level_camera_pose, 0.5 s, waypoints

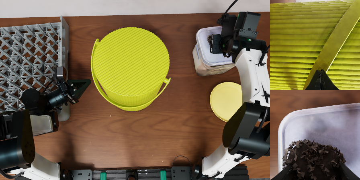R 317 705 433, -4 81 59, 100 2 3, 44. L -175 706 268, 87 -1 49, -2 -100 2, 0. Camera 885, 0 95 32, 100 0 0
R579676358496581559600502503044 L456676317587499549498400502000

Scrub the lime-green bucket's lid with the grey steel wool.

R584679359499579562600500501038 L456676317587499549499400501000
